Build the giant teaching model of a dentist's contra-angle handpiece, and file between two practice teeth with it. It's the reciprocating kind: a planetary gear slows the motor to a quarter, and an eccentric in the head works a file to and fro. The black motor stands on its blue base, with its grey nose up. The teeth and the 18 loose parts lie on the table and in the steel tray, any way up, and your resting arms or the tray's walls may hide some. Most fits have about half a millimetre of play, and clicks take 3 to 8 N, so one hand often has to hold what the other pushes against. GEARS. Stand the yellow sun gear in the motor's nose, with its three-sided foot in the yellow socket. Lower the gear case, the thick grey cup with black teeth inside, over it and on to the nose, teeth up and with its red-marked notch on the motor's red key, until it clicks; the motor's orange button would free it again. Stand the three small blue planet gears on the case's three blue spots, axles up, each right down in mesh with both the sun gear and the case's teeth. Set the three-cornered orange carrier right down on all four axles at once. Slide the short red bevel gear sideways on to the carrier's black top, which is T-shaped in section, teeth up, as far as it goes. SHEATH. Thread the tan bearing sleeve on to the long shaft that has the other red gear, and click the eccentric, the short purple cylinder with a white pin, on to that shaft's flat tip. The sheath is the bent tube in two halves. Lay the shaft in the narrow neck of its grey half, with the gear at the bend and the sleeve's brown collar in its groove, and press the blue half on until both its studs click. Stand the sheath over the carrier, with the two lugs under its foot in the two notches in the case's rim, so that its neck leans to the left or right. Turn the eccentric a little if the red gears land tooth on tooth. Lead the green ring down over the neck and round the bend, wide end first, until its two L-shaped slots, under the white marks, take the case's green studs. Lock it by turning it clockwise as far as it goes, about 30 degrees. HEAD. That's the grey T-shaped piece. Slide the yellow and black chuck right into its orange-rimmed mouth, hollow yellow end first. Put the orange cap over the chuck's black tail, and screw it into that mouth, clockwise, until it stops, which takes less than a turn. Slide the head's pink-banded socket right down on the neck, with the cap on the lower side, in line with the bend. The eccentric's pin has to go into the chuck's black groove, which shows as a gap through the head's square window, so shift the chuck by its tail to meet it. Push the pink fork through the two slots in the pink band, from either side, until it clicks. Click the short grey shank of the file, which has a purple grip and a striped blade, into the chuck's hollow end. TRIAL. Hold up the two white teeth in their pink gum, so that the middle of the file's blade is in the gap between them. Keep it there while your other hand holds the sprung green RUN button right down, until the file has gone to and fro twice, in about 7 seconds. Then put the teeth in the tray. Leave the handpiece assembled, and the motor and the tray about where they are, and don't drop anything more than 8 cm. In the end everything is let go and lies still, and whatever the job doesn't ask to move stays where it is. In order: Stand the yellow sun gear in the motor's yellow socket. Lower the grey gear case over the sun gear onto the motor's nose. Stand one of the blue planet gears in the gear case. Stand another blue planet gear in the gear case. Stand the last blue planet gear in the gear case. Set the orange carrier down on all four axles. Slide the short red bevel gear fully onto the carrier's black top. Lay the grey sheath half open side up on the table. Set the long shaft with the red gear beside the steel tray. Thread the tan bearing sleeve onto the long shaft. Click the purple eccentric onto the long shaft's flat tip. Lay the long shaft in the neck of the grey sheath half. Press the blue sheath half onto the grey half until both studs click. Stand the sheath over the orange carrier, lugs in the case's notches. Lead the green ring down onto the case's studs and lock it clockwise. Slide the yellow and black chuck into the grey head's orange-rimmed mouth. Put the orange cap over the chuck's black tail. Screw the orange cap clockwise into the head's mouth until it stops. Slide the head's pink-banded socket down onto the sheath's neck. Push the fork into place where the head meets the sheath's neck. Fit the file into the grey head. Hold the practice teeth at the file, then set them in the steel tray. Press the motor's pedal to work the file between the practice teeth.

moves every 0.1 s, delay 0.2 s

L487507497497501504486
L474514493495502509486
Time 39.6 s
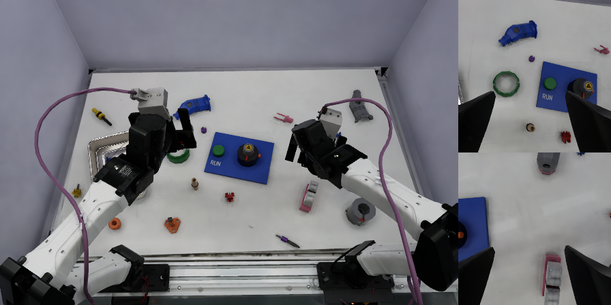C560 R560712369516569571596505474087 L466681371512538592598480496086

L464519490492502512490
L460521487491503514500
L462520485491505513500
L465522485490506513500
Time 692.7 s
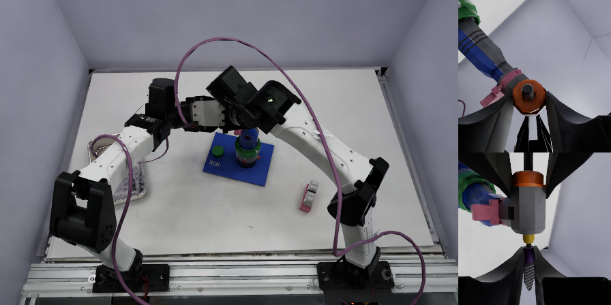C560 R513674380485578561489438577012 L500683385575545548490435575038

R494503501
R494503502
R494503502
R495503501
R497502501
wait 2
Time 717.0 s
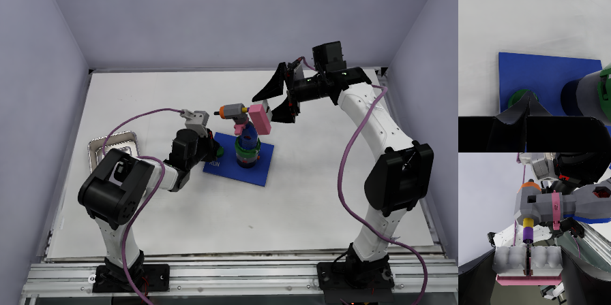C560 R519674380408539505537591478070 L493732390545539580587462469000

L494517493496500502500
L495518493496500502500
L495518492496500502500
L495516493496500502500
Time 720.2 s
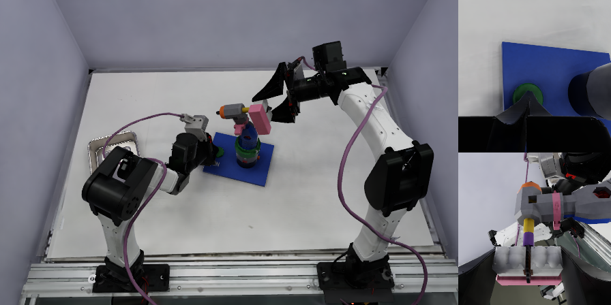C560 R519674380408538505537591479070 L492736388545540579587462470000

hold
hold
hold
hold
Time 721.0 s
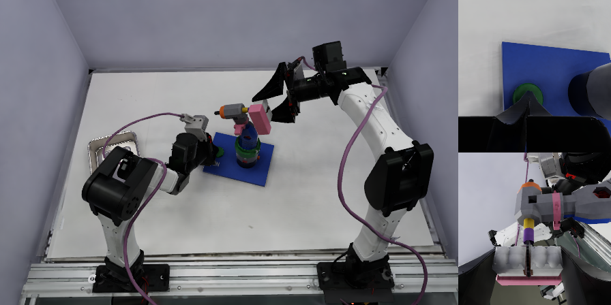C560 R519674380408538505537591479070 L492736388545540579587462469000

hold
hold
hold
hold
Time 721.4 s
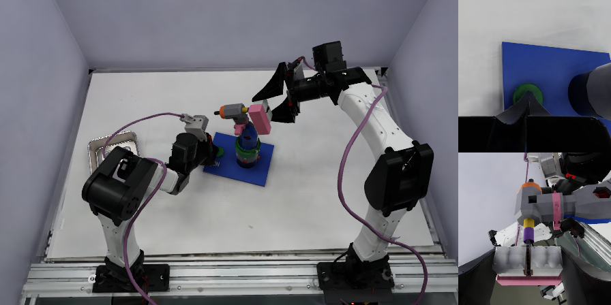C560 R519674380408538505537591479070 L492736388545540579587462469000

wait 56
L500490499
L501480498
L501470498
L502460502
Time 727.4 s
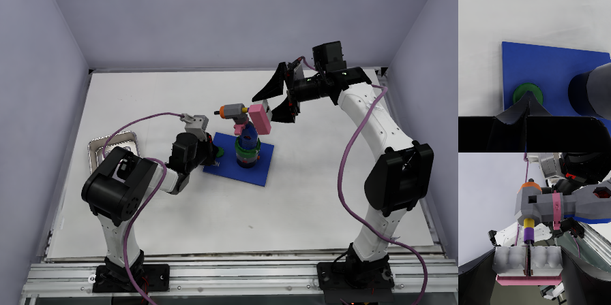C560 R519674380408538505537591479070 L491736388545542579588462470000

L504462507505500497500
L507464511508500495500
L509465515510500494500
L512458521514499492500
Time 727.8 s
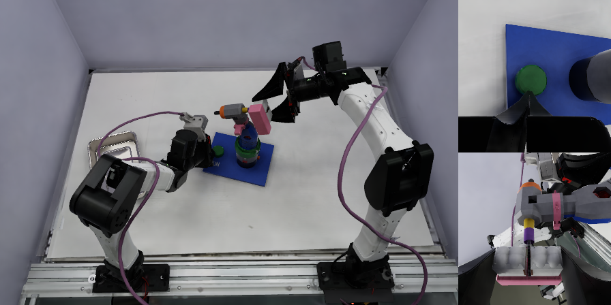C560 R519674380408538505537591479070 L489736383543553573590464474000

L514453526517499490500
L514452526517499490500
L514452526518499490500
L513454524517499490500
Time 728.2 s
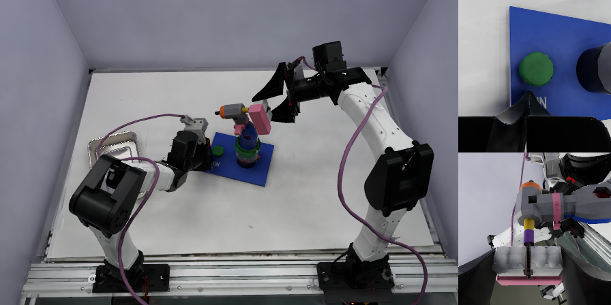C560 R519674380408538505537591479070 L488738381541557571590465475000

L511460521515499491500
L509469517513500493500
L508478513510500494500
L506485509507500495500
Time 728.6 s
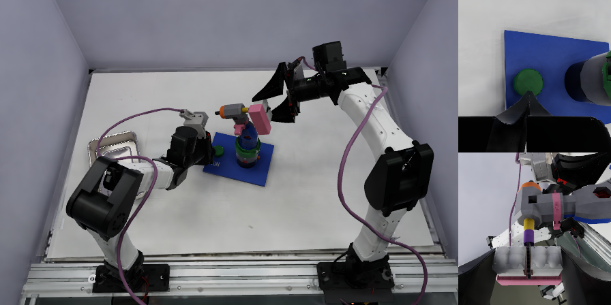C560 R519674380408538505537591479070 L490731385543550575589464473000

L505489506505500496500
L503493504504500497500
L502497502
hold
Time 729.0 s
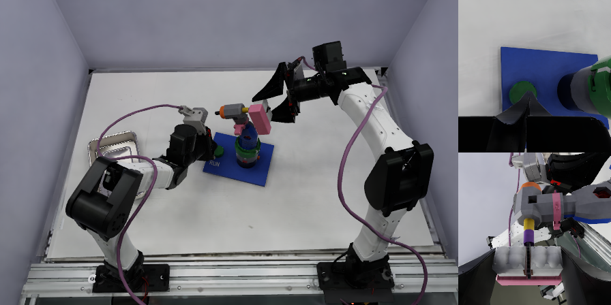C560 R519674380408538505537591479070 L491727387545544578588463470000

L500504498
L500506497
L499507496
L499507497
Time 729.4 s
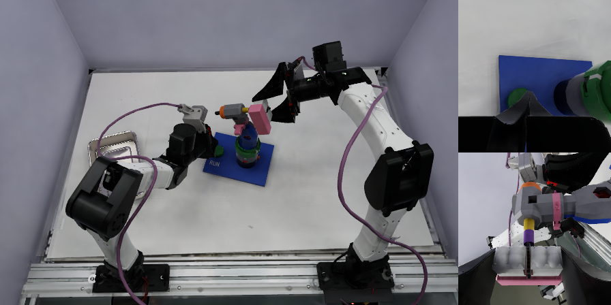C560 R519674380408538505537591479070 L492725389545540580587462469000

L499507497
L499507497
L499507497
R498499494 L490501486498499502540
R496498489 L481495476498499502540
R496498489 L481493477498499502540
R496498486499500500490 L475481481500498502522
R495496484 L469479485500496504518
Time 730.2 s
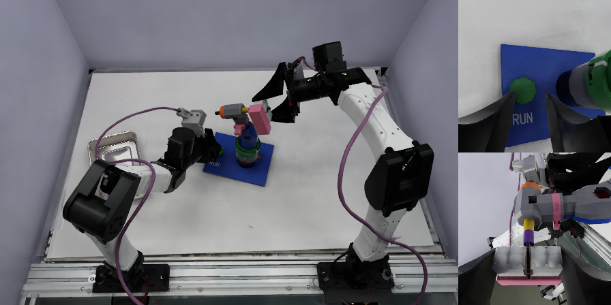C560 R519674380408538505536591478070 L490726384545543578588462470040

R494497482 L459485479498495507509
R494498485 L466492483497496507500
R494498483 L465494482497496508500
R493498481 L463498480496495509500
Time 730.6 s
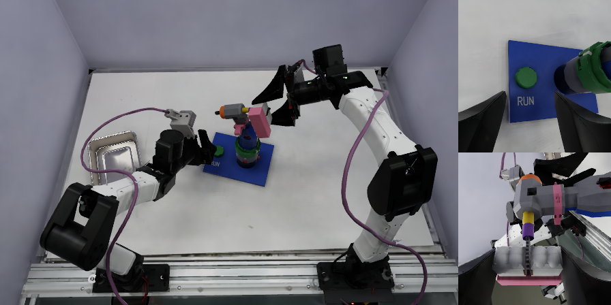C560 R518673377408538505536591478070 L483717379543541581589463472059

R492499477 L456497476495494510500
R493498481 L463495481497495508500
R496491486503502498490 L463495481496495509500
R501486490506503497490 L461499478494494510500
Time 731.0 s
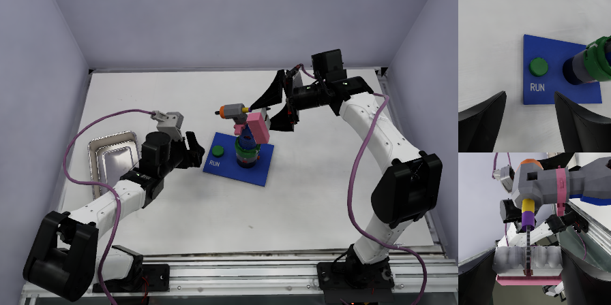C560 R517672371407537503535591478070 L474712374537543582591466476059

R503483490507504496490 L455498474493493510500
R502485491506503496490 L464497479495494509500
R499481491509501496490 L464496479495494509500
R495478492512500495490 L464497478494493509500
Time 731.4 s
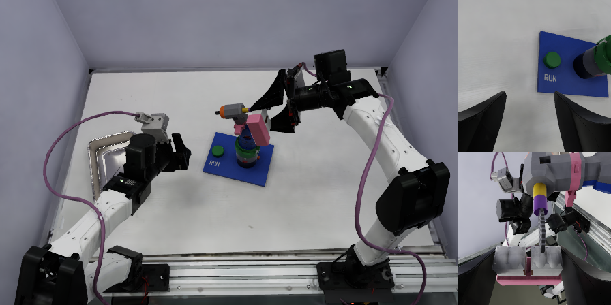C560 R517668369407537506535592481070 L465708369530545584594470482059

R492476491516499494490 L457491476494491509500
R493481492514499494490 L465488482497493508500
R490486492514498494490 L466484483497493508500
R488490493515497494490 L465484482496492508500
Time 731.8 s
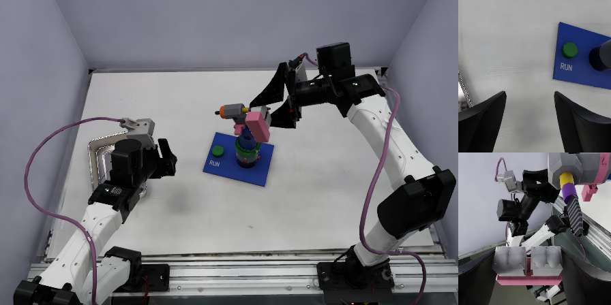C560 R516661367408537509537593490070 L455706362522550584596474491059

R483491493517496493490 L459482478495490508500
R486495496514497494490 L466483482497491507500
R483499498514497494490 L467483480496491507500
R481504502514497494490 L466486478495490507500
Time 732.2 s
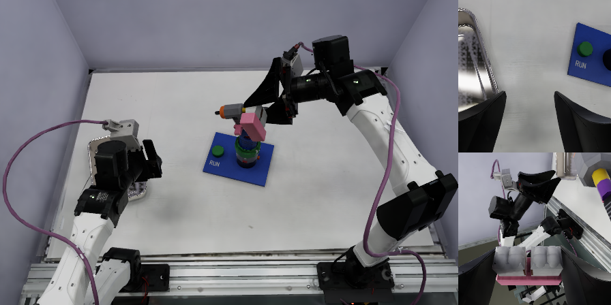C560 R512655364408538509538592505070 L445701358512552585598478500059

R476506502515496493490 L459483475494488508500
R479507504512497494490 L466484479496490507500
R478509505513497494490 L468483478496490507500
R476511506514497495490 L467485477494489507500
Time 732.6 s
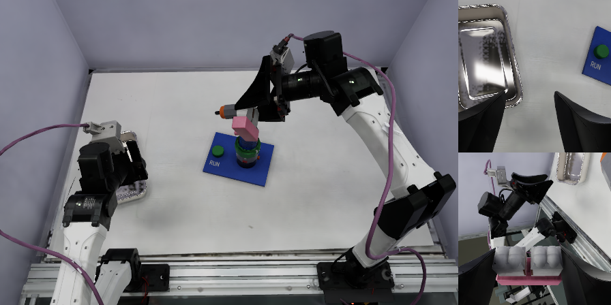C560 R507652361408538509539590519070 L436697352500555584598482512059

R470510506517496495490 L461481474494486507500
R476509506514497496490 L469484479495489506500
R472508508517497497490 L470485478495488506500
R469507510519497498490 L469485476494487505500
